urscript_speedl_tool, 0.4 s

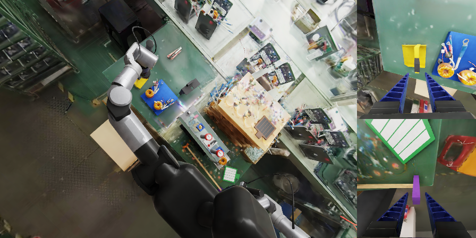R 485 981 -422, -16 98 -14, 62 -1 -78, 48. L -110 915 375, -14 98 11, 80 18 -58, 46. Camera 1058, 15 98 10, 99 -16 0

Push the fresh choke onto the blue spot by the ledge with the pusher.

speedl(in_tool([0.000, 0.001, 0.027, 0.00, 0.00, 0.00]), a=5) # right
rq_move(141) # right
speedl(in_tool([0.000, 0.000, 0.000, 0.00, 0.00, 0.00]), a=5) # left
rq_move(142) # left
